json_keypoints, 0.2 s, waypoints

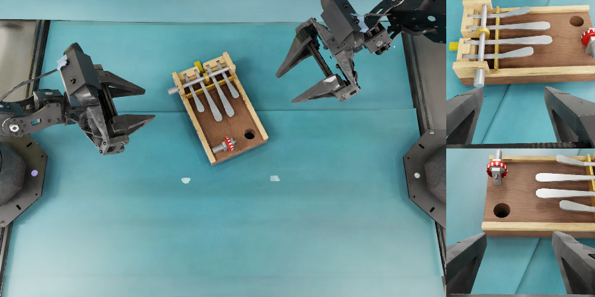R 153 -121 127, -36 76 -54, 90 43 -1, 50. L 112 147 130, 34 -77 -53, -91 -40 0, 50. Camera -134 -1 685, 28 1 -96, 1 -100 0
{"right": {"points": [196.4, -212.4, 191.7, 121.1, -136.2, 127.1, 184.9, -106.2, 126.6]}, "left": {"points": [71.6, 239.9, 194.3, 80.3, 132.8, 130.4, 144.4, 161.2, 130.1]}}

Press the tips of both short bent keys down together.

{"right": {"points": [197.8, -217.2, 199.9, 122.9, -139.5, 136.6, 186.9, -110.0, 136.4]}, "left": {"points": [75.5, 245.1, 198.7, 86.4, 137.5, 136.0, 150.2, 167.2, 135.7]}}
